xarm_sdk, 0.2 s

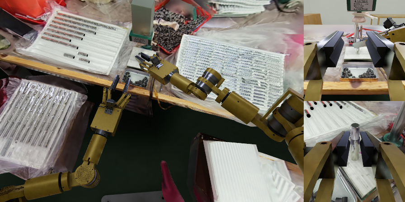R 745 -67 81, 74 51 -43, 58 -82 2, 15. L 577 12 166, 94 -34 -7, -34 -94 0, 35. Camera 151 -36 915, 40 -7 -91, -8 -100 5
right.set_servo_cartesian([745.3, -67.2, 81.4, 177.2, -64.7, 37.7])
right.set_gripper_position(143)
left.set_servo_cartesian([577.0, 12.0, 166.0, 176.8, -86.1, -16.4])
left.set_gripper_position(325)

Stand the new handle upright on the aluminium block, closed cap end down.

right.set_servo_cartesian([745.3, -67.2, 78.2, 177.3, -64.6, 37.6])
right.set_gripper_position(0)
left.set_servo_cartesian([576.9, 12.0, 166.2, 176.6, -86.1, -16.3])
left.set_gripper_position(341)
